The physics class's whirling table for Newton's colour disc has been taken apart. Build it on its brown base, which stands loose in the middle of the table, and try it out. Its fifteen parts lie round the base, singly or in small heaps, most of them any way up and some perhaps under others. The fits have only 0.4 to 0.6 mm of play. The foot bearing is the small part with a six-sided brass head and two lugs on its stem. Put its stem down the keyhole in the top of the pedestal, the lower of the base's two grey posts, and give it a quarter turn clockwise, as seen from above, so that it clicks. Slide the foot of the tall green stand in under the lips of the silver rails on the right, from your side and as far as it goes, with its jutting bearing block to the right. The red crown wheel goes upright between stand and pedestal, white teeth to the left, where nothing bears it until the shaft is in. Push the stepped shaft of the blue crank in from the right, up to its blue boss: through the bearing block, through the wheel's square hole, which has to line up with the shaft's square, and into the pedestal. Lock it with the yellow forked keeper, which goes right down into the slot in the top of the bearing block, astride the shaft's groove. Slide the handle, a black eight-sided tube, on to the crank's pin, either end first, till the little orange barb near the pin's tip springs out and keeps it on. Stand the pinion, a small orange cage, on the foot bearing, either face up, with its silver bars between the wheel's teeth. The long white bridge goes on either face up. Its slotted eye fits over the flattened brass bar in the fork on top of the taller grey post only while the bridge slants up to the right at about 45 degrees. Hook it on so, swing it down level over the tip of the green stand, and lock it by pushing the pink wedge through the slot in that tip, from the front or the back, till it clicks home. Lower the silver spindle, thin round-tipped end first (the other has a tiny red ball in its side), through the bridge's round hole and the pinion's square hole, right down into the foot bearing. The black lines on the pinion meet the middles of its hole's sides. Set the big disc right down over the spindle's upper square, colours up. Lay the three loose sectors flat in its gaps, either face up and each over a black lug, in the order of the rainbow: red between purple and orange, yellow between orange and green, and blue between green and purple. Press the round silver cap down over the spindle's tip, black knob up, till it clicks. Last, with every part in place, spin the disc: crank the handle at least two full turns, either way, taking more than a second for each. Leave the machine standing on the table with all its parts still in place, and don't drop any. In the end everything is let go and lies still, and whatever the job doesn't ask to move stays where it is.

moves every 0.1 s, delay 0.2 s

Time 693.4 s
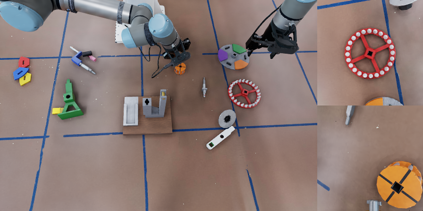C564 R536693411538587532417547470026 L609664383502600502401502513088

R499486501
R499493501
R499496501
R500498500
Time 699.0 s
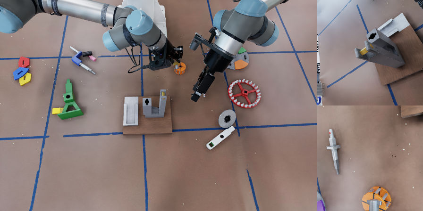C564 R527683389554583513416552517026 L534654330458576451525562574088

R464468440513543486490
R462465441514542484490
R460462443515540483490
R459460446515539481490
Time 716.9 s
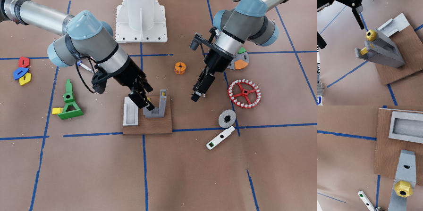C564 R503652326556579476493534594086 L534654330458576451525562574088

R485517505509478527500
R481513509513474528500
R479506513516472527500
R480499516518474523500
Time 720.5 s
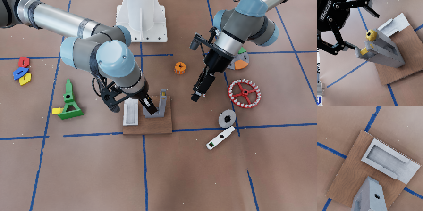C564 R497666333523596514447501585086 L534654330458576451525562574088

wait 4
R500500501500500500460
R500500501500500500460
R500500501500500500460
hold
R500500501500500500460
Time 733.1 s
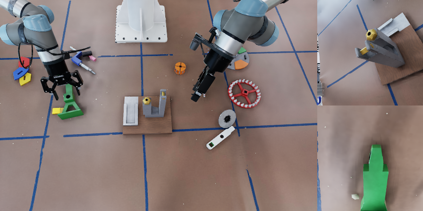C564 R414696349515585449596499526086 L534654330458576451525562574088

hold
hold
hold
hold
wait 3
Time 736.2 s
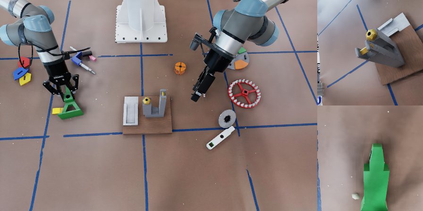C564 R414695349514585449596499526037 L534654330458576451525562574088

R499462499
R504451500
R509442500
R514436501
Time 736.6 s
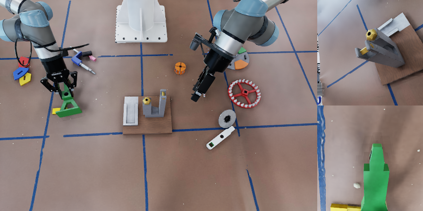C564 R414688349514585449596499526037 L534654330458576451525562574088

R517432501
R519431502
R520429502
R521429502
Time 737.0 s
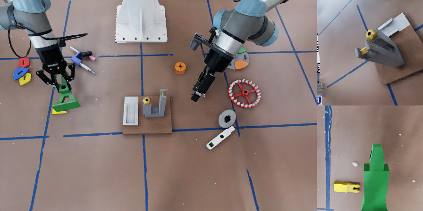C564 R418673349514585449596500526037 L534654330458576451525562574088

R520429502
R515446501
R510462501
R506478500
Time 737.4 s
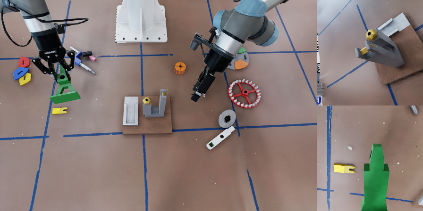C564 R423657350514585449596500526037 L534654330458576451525562574088

R503488500
R502494499
R501496499
R501498499
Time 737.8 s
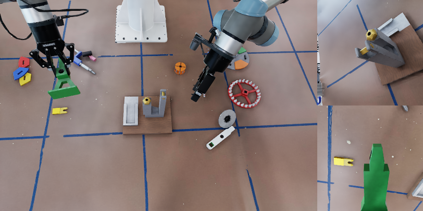C564 R424652350514585449596500526037 L534654330458576451525562574088

hold
hold
hold
hold
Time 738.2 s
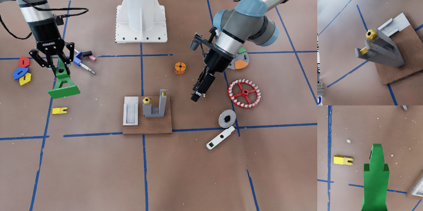C564 R425651350515585449596500527037 L534654330458576451525562574088

hold
R502502500500497501490
R504503500499494502490
R508504499499490504490
R511505499499485505490
R515506499498481506490
R518507499498477507490
R521508498497473508490
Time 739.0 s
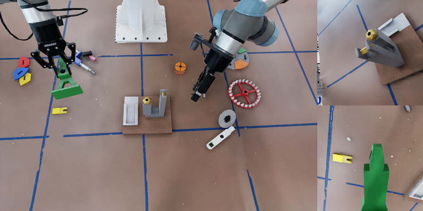C564 R426652350517585449593503536037 L534654330458576451525562574088

R524508498496469508490
R526509498495466509490
R528509498493463509490
R530508498492461510490
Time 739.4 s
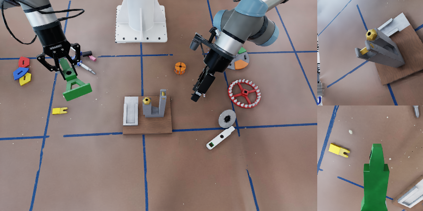C564 R432654349523585452582510556037 L534654330458576451525562574088

R531508498491459510490
R531508498489457510490
R532507498488456510490
R531507498487455510490
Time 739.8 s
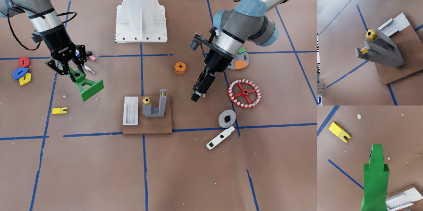C564 R440656349533583456554522581037 L534654330458576451525562574088

R531506499486455510490
R531505499484455510490
R530504499483456509490
R529503500483457508490
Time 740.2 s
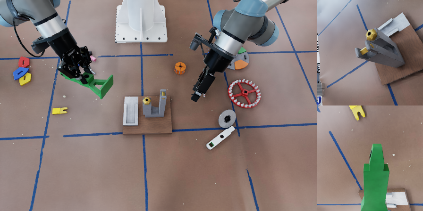C564 R448657349542582460519535592037 L534654330458576451525562574088

R527503500482458507490
R525502500482460507490
R524502500482462506490
R522501500483465506490
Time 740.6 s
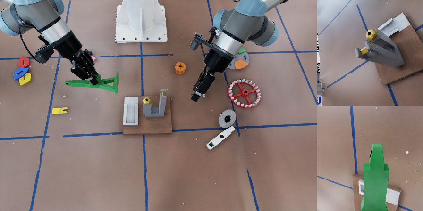C564 R454658349550579465484548586037 L534654330458576451525562574088

R520501501484468505490
R517501501485471504490
R515501501487475503490
R512500500488479503490
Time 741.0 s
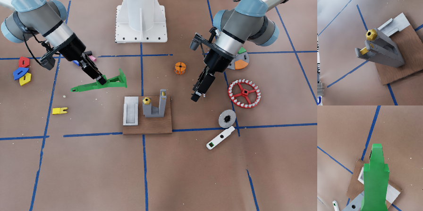C564 R459658349556577469462557573037 L534654330458576451525562574088

R509500500491483502490
R507500500493488502490
R504500500496493501490
R502500500497496501490
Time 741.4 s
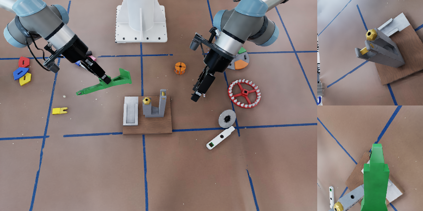C564 R462658349559575471449562560037 L534654330458576451525562574088

hold
hold
hold
hold
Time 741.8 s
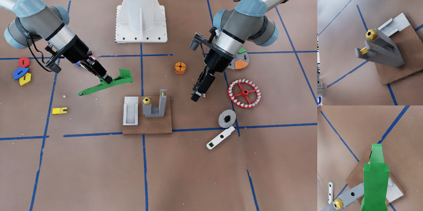C564 R462658349560575472447563556037 L534654330458576451525562574088

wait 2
R501501501
R502502501499497500490
R504503501497494500490
R506505500495490500490
R509506500492486501490
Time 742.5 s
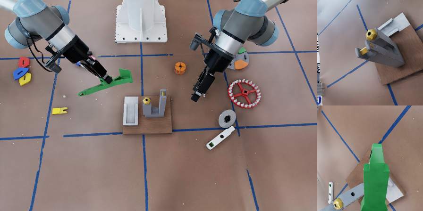C564 R462658349560575472446564555037 L534654330458576451525562574088

R511508500489482501490
R512509500486478502490
R514511501483474502490
R515512501480471502490
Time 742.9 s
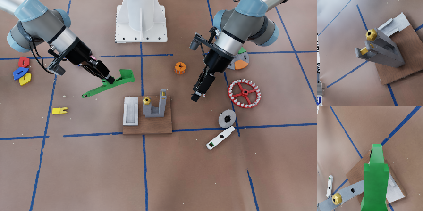C564 R465660349563573474438568541037 L534654330458576451525562574088

R516513502477468502490
R517514503475466501490
R517514504473464501490
R517515504471463501490
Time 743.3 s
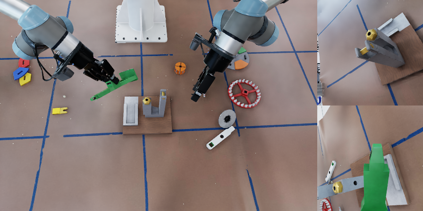C564 R468663349568570478431571515037 L534654330458576451525562574088

R517515505469462500490
R516515505468461500490
R515515506466461499490
R514514507465462498490
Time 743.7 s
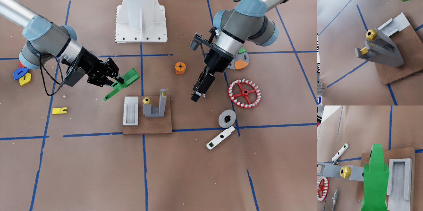C564 R473667351573566483432570476037 L534654330458576451525562574088

R513514507465462498490
R511513508464463497490
R510512508465464497490
R509512508465466496490
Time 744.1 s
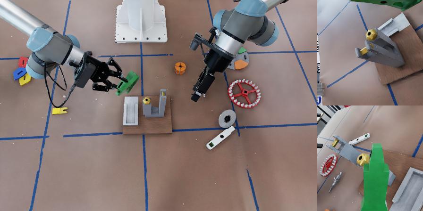C564 R476670352579561490447558438037 L534654330458576451525562574088

R507511508466468496490
R506510508467470495490
R505509508469472495490
R504508508471475495490
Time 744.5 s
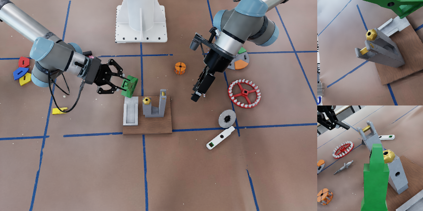C564 R478673354583556496471537412037 L534654330458576451525562574088

R503507507474478495490
R502506507477481496490
R501505506480484496490
R501504505484487497490
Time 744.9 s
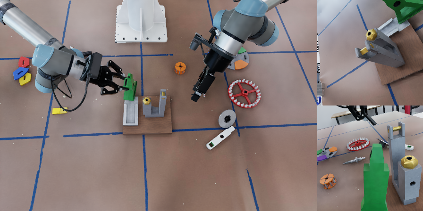C564 R479675356586552500491516402037 L534654330458576451525562574088

R501503503488491498490
R500502502493494498490
R500501501496496499490
hold
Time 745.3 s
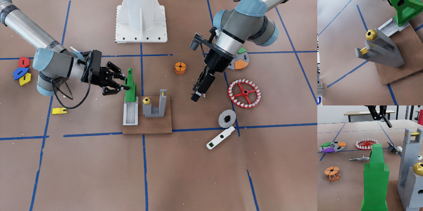C564 R479676357587550503501503400037 L534654330458576451525562574088

hold
hold
hold
hold
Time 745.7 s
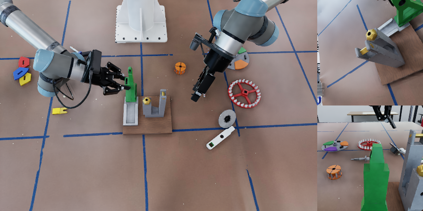C564 R479676357587549504503502400037 L534654330458576451525562574088

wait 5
R501499501
R501499501500500501490
R501500501
R501501500
R500503500
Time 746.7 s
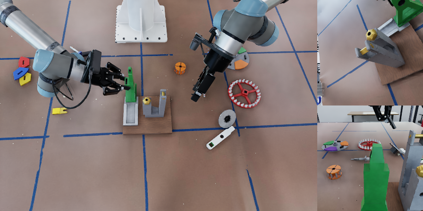C564 R480676357587550504503502400037 L534654330458576451525562574088

R500504500
R500504500
R500505500
R500504500
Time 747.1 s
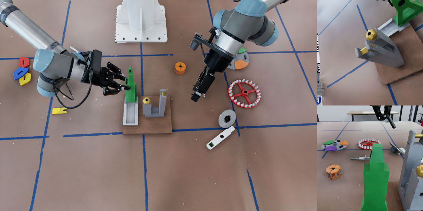C564 R479676357586550504503502400037 L534654330458576451525562574088

R500504500
R501505500
R501505501
R501505501
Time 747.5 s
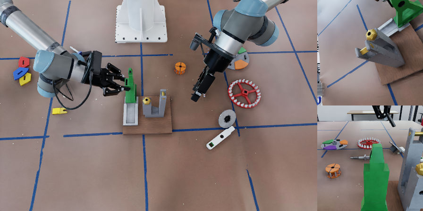C564 R479677356586550504503502400037 L534654330458576451525562574088

R501504501
R501504501
R501503500
R501503500
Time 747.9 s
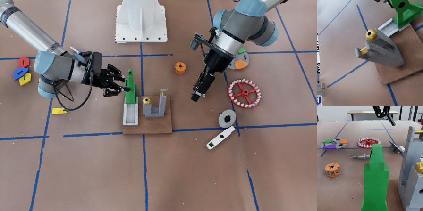C564 R479678356586550503503502400037 L534654330458576451525562574088

R501502499
R500501498
hold
R500501498
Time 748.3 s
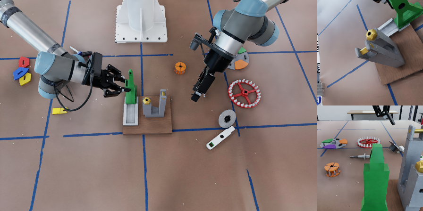C564 R480678356586550504503501400037 L534654330458576451525562574088

R500501497
R500501498
R500501497
R500501497
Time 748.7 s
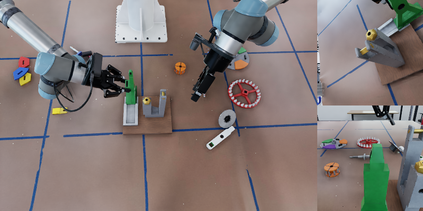C564 R480678356586550504503501400037 L534654330458576451525562574088

R499501497
R499501497
R499501497
R499501497
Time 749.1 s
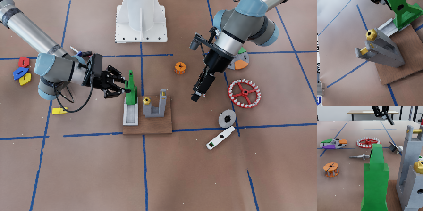C564 R480678355587550504503501400037 L534654330458576451525562574088

R500501497
R500501497
R500501497
R500501497
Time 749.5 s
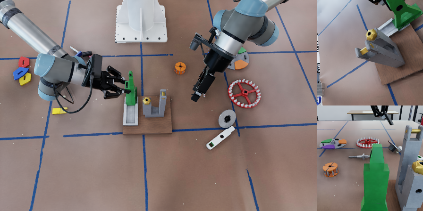C564 R480678354587550504503501400037 L534654330458576451525562574088

R500501497
R499501496
R499501496
R499501496
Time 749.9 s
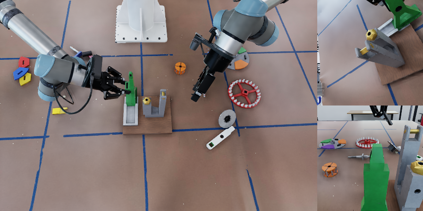C564 R480678354587550504504501400037 L534654330458576451525562574088

R500500500
R500500500
hold
hold
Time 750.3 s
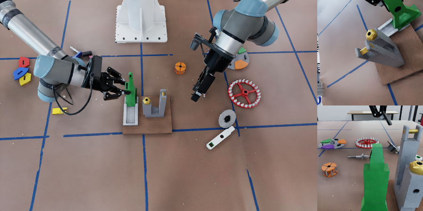C564 R480678353587550504504501400037 L534654330458576451525562574088

hold
hold
hold
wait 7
R500500501
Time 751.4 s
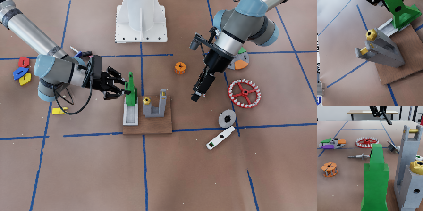C564 R480678354586550504504502400037 L534654330458576451525562574088

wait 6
R500500499
R500500498
R500500497
R500500496
R500500495
R499500495
R499500494
R500500500
hold
hold
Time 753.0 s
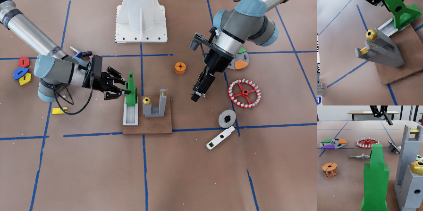C564 R480678353587550504504502400037 L534654330458576451525562574088

hold
hold
hold
hold
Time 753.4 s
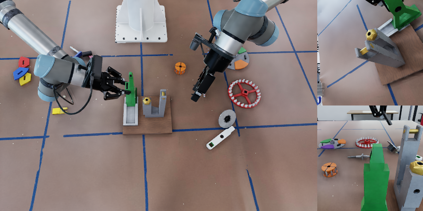C564 R480678353586550504503501400037 L534654330458576451525562574088

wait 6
R500500501
R499500503
R499500505
R499500504
R499501503
R499501502
hold
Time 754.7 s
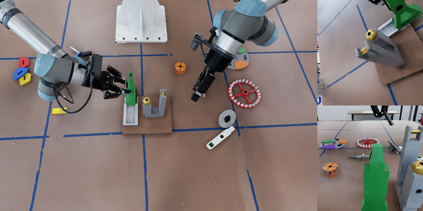C564 R480678355586550504504501400037 L534654330458576451525562574088

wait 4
R500500499
R500500498
R500500497
R500500496
R500500496
R499500496
R499500496
R498500496
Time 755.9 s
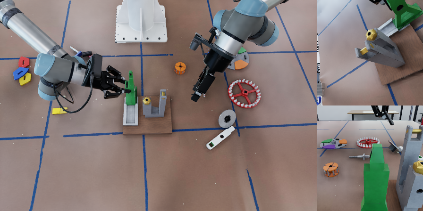C564 R480678355586550504504501400037 L534654330458576451525562574088

R499500496
R499499496
R500499497
R500499497
R500499497
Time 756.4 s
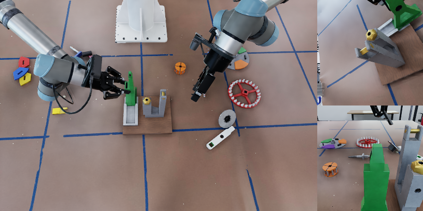C564 R479678354586550504504501400037 L534654330458576451525562574088

R500499497
R499499497
R499499498
R500499499
R500499499
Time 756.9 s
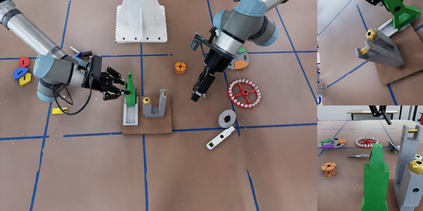C564 R479678353586550504503502400037 L534654330458576451525562574088

R501499499
R501500499
R501500498
R501500497
R501500498
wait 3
